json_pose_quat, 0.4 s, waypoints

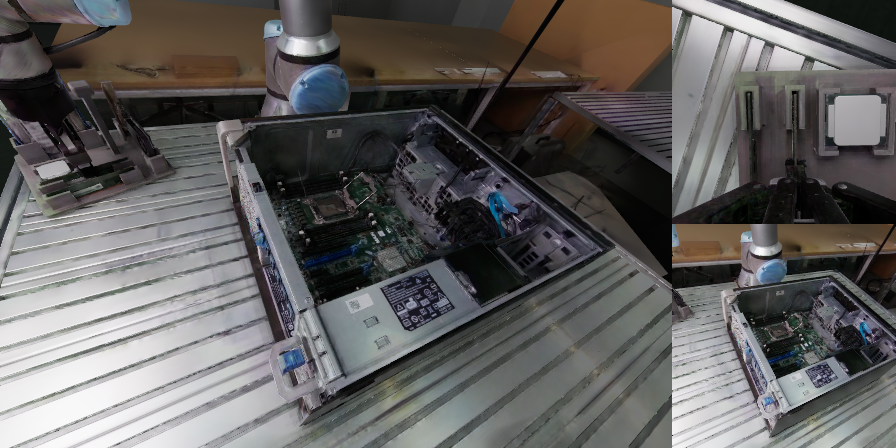R 123 -434 35, -1 0 -100, -93 -36 0, 2. Camera 661 -230 409, -55 38 -74, 42 90 15
{"arm": {"position": [0.123, -0.434, 0.035], "rotation": [0.001, 0.824, -0.567, -0.002], "gripper": 0.002}}

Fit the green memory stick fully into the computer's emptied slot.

{"arm": {"position": [0.123, -0.435, 0.048], "gripper": 0.000}}
